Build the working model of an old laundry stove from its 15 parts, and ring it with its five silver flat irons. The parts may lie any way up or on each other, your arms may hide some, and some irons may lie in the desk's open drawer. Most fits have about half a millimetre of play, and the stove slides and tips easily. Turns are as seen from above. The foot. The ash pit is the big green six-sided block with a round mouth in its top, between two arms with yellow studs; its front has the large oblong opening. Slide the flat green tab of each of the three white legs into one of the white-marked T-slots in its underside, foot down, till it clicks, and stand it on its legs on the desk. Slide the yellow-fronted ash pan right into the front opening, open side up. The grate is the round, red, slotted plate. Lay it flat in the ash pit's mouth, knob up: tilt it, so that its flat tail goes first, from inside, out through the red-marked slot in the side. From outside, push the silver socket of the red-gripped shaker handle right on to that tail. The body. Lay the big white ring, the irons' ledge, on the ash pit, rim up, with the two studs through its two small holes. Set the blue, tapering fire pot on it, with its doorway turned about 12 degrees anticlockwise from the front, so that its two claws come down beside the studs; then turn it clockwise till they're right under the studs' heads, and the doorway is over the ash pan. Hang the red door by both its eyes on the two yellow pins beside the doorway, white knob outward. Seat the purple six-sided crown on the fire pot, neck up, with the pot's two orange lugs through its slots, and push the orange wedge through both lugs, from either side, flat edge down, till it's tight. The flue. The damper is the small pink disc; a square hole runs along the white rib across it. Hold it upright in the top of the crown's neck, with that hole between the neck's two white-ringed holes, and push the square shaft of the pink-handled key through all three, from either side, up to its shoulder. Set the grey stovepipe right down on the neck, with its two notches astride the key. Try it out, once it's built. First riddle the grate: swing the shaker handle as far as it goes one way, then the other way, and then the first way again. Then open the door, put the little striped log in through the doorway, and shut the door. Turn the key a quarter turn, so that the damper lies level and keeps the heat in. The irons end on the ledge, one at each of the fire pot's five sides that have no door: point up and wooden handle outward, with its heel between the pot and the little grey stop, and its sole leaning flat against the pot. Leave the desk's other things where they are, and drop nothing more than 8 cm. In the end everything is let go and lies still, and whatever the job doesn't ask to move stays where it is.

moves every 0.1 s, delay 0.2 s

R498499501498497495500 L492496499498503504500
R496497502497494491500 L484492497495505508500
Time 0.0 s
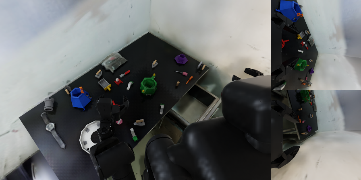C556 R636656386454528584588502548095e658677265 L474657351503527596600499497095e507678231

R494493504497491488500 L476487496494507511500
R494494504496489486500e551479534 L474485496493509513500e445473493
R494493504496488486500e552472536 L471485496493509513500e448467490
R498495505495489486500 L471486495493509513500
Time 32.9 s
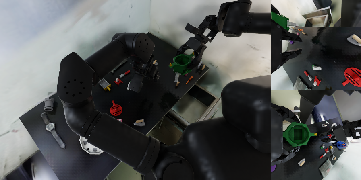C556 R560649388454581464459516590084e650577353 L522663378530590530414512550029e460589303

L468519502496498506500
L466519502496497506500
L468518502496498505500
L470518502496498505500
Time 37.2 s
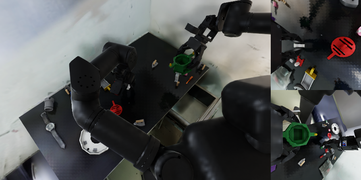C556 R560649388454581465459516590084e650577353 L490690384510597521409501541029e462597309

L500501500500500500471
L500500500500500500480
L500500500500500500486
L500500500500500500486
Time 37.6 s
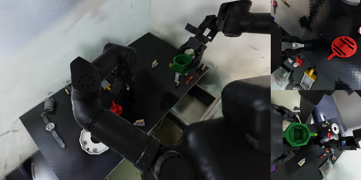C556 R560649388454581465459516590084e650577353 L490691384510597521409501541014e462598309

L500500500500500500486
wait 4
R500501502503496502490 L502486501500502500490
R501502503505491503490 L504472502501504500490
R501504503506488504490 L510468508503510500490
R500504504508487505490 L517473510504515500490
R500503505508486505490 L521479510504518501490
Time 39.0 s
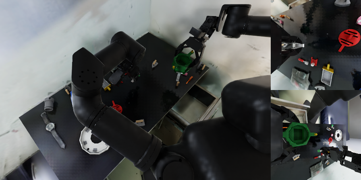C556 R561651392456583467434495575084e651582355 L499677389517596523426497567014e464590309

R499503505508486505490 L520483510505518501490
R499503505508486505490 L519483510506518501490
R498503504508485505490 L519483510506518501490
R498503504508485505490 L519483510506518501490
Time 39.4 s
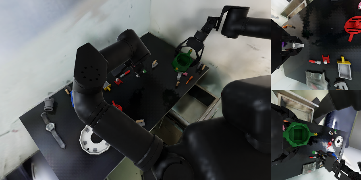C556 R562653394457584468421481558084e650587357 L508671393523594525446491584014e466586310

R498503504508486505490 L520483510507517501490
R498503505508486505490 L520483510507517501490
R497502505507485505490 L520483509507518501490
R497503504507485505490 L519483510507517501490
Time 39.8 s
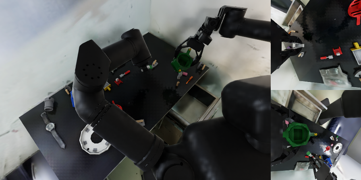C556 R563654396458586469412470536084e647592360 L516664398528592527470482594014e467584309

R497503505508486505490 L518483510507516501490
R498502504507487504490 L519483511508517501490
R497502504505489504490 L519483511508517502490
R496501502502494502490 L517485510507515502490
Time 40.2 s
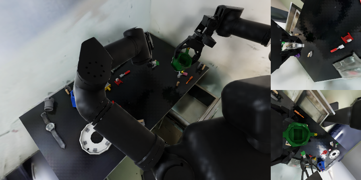C556 R563655398460587470408462512084e641598362 L524658401534590528495472596014e469582310

R497501500 L515487509506512501490
R496499498 L512489507506509500490
R496499498 L507493504503505500490
R496499498 L507497503502503500490
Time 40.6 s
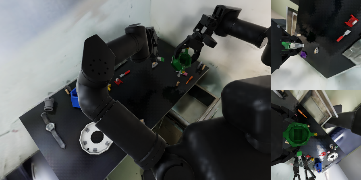C556 R563656400461587470408460505084e637601363 L531653405538588529515463592014e471582312

R496499497 L509498503502503500490
R496499497 L511498502502503500490
R496499497 L509497502
R497499498 L508498502502502500490
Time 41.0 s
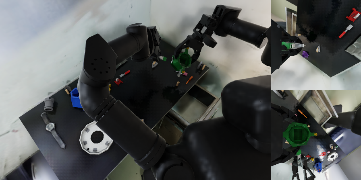C556 R563656400460587471408460505084e637601363 L534652406539587529520461590014e471582313

R497499498 L508498502
R497499498 L508498502501502500490
R496499497 L507498501
R496499497 L504498501
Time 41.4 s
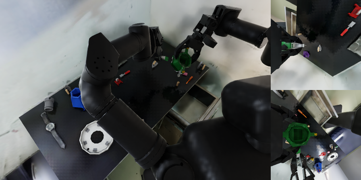C556 R563656400461587471408460504084e637601363 L536652406539587530522460589014e472582314

R497499498 L502498501
R498499499 L501498501
R498499499 L501498501
R497499498 L501498501
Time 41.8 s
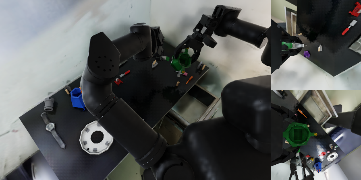C556 R563656399460587470409460504084e637601363 L537652406540587529523460589014e473582314

R497500498 L501498501
R497500498 L501498501
R497500498 L501498501
R498500498 L501498501
R498500498
R498500499
R498499499
R498499499
R497499498
R497499498
R497499498 L503502500
R498499498 L505503500
R498499499 L506504500499500500490
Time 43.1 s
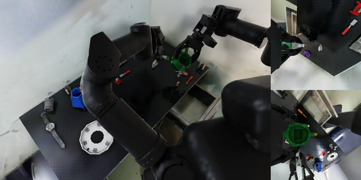C556 R563656399460587470409460504084e637601363 L538652407540587530523459588014e473581314

L506504500
L505504500498499500490
R498500499 L502503500
R498500499 L501502500
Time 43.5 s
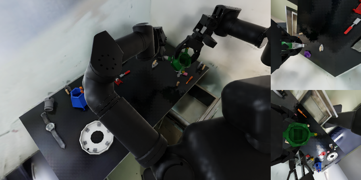C556 R563656399460587470409460504084e637601363 L540653407540587529523460589014e475581315

L501502500
hold
hold
hold
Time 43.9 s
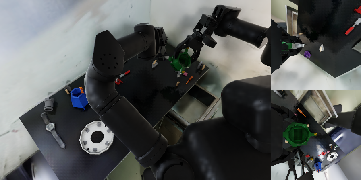C556 R562655399460587470409460504084e637601363 L541653407540587528522461589014e475581316

hold
hold
L498500499
L497500498
L498500498
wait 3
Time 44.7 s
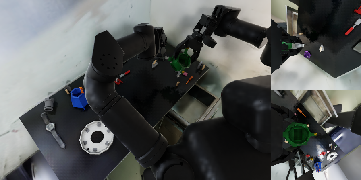C556 R562655399460587470409459504084e637601363 L541653406540587528522461589014e475582316

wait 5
L500500499
L501501499
L502501500
L502502500
L503502500
L504502500
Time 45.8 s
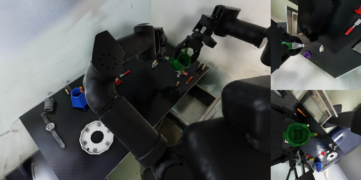C556 R562655399460587470409459504084e637601363 L541653406540587529522461589014e475581316

L503502499
L501502499
hold
hold
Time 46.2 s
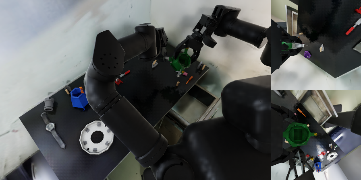C556 R562655399460587470409459504084e637601363 L542654406540587529522461589014e476581316

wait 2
L505502500
L508503500499500501490
L505502500
L505502499
L506502499
L507502500
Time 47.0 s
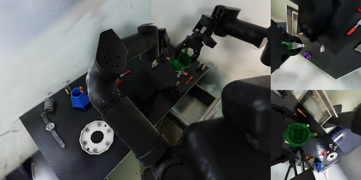C556 R562656399460587470409460504084e637601363 L543655406539588528522462590014e477581317

L508503499
R498498499 L509503499
R497498499 L510503498
R496497498 L509502498
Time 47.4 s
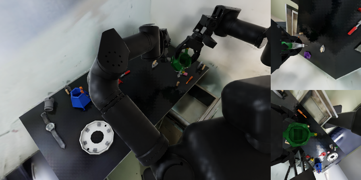C556 R563656399461587470408461504084e637601363 L544655407538588528522461590014e478581318

R495496498 L507501497
R495496498 L507501497
R495496498 L507501497
R494496498 L507501497
R494496498 L507501497
R494496497 L506501497
R494496497 L506500497
R494496497 L507500497
R494495497 L507500497
R494495497 L506500497
R494495498 L506500497
R494495498 L507500497
R494496497 L507501498
R494496497 L507502499499501498490
R494495497 L508503498
R494495497 L508503497
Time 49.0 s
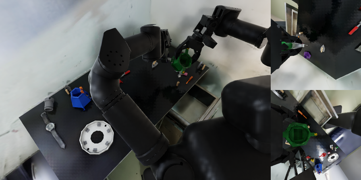C556 R564657400462588471408461505084e637601363 L545656407538588529521462590014e479581318

R493494497 L509504498
R493494497 L509505499
R493495497 L509504499
R494495497 L506502500
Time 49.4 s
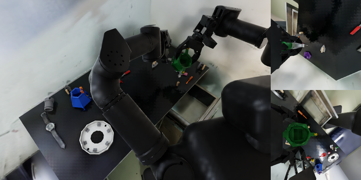C556 R564657400462587470408461505084e637601363 L546657407539588528521462590014e479581319

R494495497 L505501500
R494495497 L505500500
R494494497 L505499499
R494494496 L505498498
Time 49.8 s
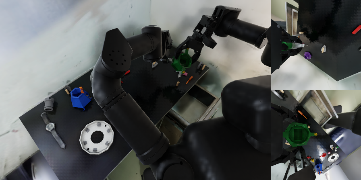C556 R564657400462588471408462505084e637601363 L547658407539588528521462590014e480582320

R493495496 L505499498
R493495496 L504500498
R494495497 L504500498
R494495497 L504500498
R493495497 L504500498
R493495497 L504500498
R493495497 L504500499
R493495497 L504500499
R493495497 L504500498
R494495497 L504500498
R494495496 L504500498
R494495497 L504500498
R494494497 L504500498
R494494497 L504500499
R494495497 L504500499
R493495497 L504499498500499502490
R493494497 L504499497502497504490
R494494497 L504500497502499503490
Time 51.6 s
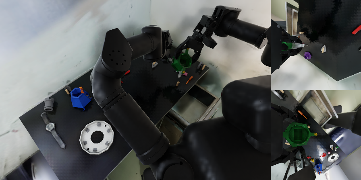C556 R564657400462588471408461505084e637601363 L547658407538588528521462590014e480581320

R494495497 L504501497
R494495497 L504502499
R494495497 L504503500
R494495498 L504503500
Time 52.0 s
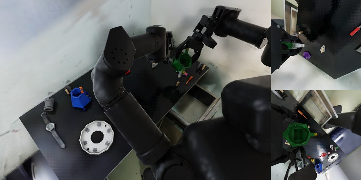C556 R564657400461587470408461505084e637601363 L548658407535589531520461590014e481579319

R495495498 L503502501
R494495497 L503501501
R494495497 L503500500
R494495497 L503499499
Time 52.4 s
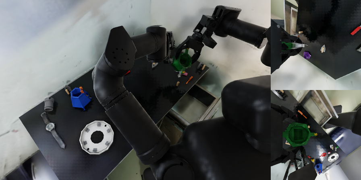C556 R564657400462588471408461505084e637601363 L548658407535589530520461590014e482580320

R494495496 L504498498
R494495496 L503500499
R494495497 L503501499
R494495497 L503501499
R494495497 L503501499
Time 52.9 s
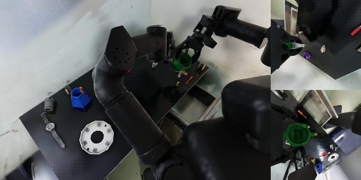C556 R564657400461587471408461505084e637601363 L548658407535589530520461590014e482579320

R494495497 L503500499
R494495497 L503500499
R494495497 L503500499
R494495497 L503500499
R495496497 L503501499
R495496497 L503501499
R495495497 L503500499
R495496497 L503500499
R495496497 L503501499
R495495497 L503501499
R495496497 L503500499
R495496497 L501500499500500500514
R495496497 L500500500500500500510
R496496498 L498497499500500500508
R502501501 L496493497
R502501501 L492482492500499499500
L488473488
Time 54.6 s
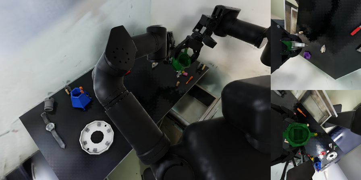C556 R562655399460586470409459504084e637601363 L548657406535589531520461590023e481579319

R501501501 L484481484500492498506
R502501501 L484493480499486496506
R502501501 L486503477499485495505
R502501502 L487505479499484494500
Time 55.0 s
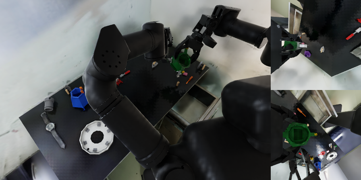C556 R562655399460586470409459504084e637601363 L543650401535587533511461591026e476575313

R502501502 L488507477498484493500
R502501501 L488506478499484493500
R501501501 L488506478498485493500
R502501501 L488506478498486493500
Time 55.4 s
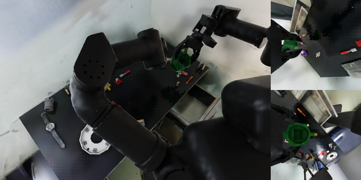C556 R562655399460586470409459504084e637601363 L537653392535585540484463592029e469575305

R502501502 L488505479497485493500
R502501501 L488506478496485492500
R502501501 L488505480497486492500
R502501501 L487506479496486492500
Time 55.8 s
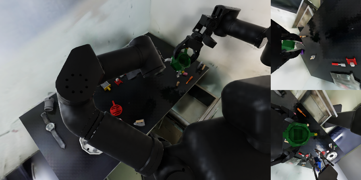C556 R562655399460586470409459504084e637601363 L532656383534583544460470587029e462578298

R502501502 L487507478494486492500
R502501502 L486508478493486492500
R502501502 L486508479493486493500
R502501502 L486508479492486493500
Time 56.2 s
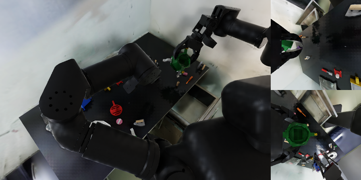C556 R562655398460586470409459504084e637601363 L527658374535582546439483577029e456583290

R502501501 L486507479491487493500
L486507479491487493500
R502501501 L486507480490487494500
R502501502 L487508479489488494500
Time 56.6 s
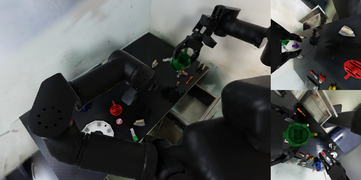C556 R562655399460586470409459504084e637601363 L522661365535583543423499564029e452587283

R502501502 L486507481488488494500
R502501501 L486507480487488495500
R502501501 L486507481487488496500
R502501501 L486507481486488496500
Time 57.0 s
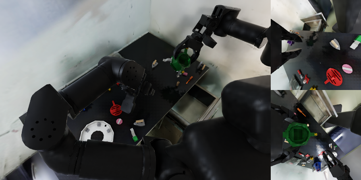C556 R562655399460586470409459504084e637601363 L517664356535587534414516548029e449591278

R502501501 L486507481485488497500
R502501501 L486507482485489498500
R502501502 L486507482485489498500
R502501502 L487507482485489499500
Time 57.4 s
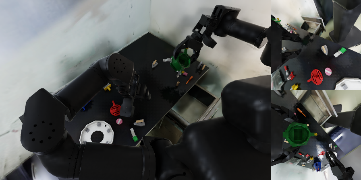C556 R562655398460586470409459504084e637601363 L512667348535591521408529528029e449592276

R502501502 L487508482484490500500
L487508482484491500500
L487507483484490501500
L487507483484490502500
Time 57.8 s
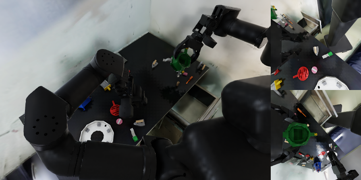C556 R562655399460587470409459504084e637601363 L507670340535594505406535506029e449590277

L487507483484491503500
L487507482483491503500
L488507482483492504500
L487507483484492505500
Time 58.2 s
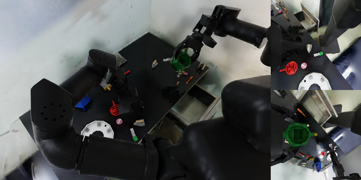C556 R562656399460587470409459504084e637601363 L503672332533593487406531485029e451587281

L488507482484492505500
L488507482483492505500
L488508483484493506500
L489508485486494506500
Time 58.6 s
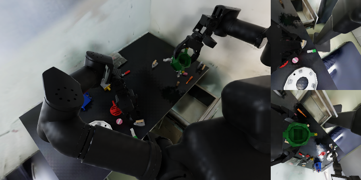C556 R562656399460587470409459504084e637601363 L498674325530590469407520468029e455582287

L492506488490495505500
L495506491494497504500
L498506493496498502500
L499506494496499501500
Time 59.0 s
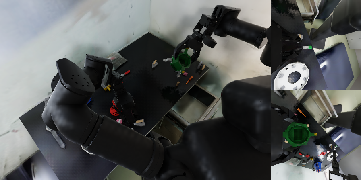C556 R562656399460587470409459504084e637601363 L495677319527586456409507458029e459580293

L499506494497499501500
L499506495497499502500
L499505495497499502500
L499505495497499501500
